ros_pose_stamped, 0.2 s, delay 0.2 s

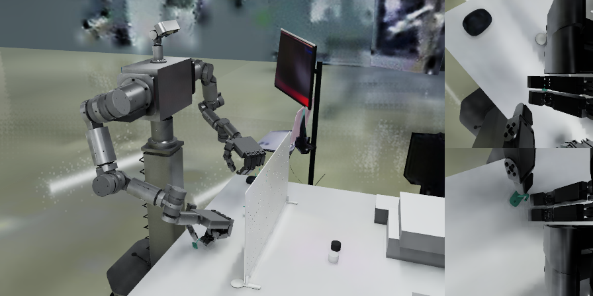R 273 -223 29, -27 -19 -94, -89 -31 32, 21, tips -109 -55 139, -105 -74 138, -83 -92 138, -51 -80 43, -34 -101 42. L 297 203 170, -29 0 -96, 96 4 -29, 21, tips -108 63 136, -102 80 134, -81 99 137, -46 83 42, -29 104 40. Camera 898 -1679 1015, -32 88 -34, 94 34 0
right_pose: {position: {x: 0.2735, y: -0.2228, z: 0.0289}, orientation: {x: 0.808, y: -0.564, z: -0.059, w: 0.158}}
right_gripper: {position: 0.0210}
right_thumb: {thumb_x: -0.1086, thumb_y: -0.0546, thumb_z: 0.1394}
right_index: {index_x: -0.1054, index_y: -0.0744, index_z: 0.1377}
right_middle: {middle_x: -0.0833, middle_y: -0.0919, middle_z: 0.1376}
right_ring: {ring_x: -0.0508, ring_y: -0.0795, ring_z: 0.0427}
right_little: {little_x: -0.0345, little_y: -0.1011, little_z: 0.0422}
left_pose: {position: {x: 0.2971, y: 0.2025, z: 0.1705}, orientation: {x: -0.684, y: -0.715, z: 0.101, w: 0.105}}
left_gripper: {position: 0.0208}
left_thumb: {thumb_x: -0.1084, thumb_y: 0.0629, thumb_z: 0.1360}
left_index: {index_x: -0.1020, index_y: 0.0805, index_z: 0.1345}
left_middle: {middle_x: -0.0806, middle_y: 0.0990, middle_z: 0.1368}
left_ring: {ring_x: -0.0463, ring_y: 0.0834, ring_z: 0.0416}
left_little: {little_x: -0.0288, little_y: 0.1037, little_z: 0.0398}

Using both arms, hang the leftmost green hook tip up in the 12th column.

right_pose: {position: {x: 0.2737, y: -0.2254, z: 0.0297}, orientation: {x: 0.808, y: -0.564, z: -0.059, w: 0.158}}
right_gripper: {position: 0.0194}
right_ring: {ring_x: -0.0512, ring_y: -0.0798, ring_z: 0.0419}
right_little: {little_x: -0.0348, little_y: -0.1013, little_z: 0.0414}
left_pose: {position: {x: 0.2972, y: 0.2024, z: 0.1707}, orientation: {x: -0.684, y: -0.715, z: 0.101, w: 0.104}}
left_gripper: {position: 0.0185}
left_thumb: {thumb_x: -0.1085, thumb_y: 0.0627, thumb_z: 0.1361}
left_middle: {middle_x: -0.0812, middle_y: 0.0996, middle_z: 0.1371}
left_ring: {ring_x: -0.0465, ring_y: 0.0835, ring_z: 0.0411}
left_little: {little_x: -0.0287, little_y: 0.1038, little_z: 0.0401}
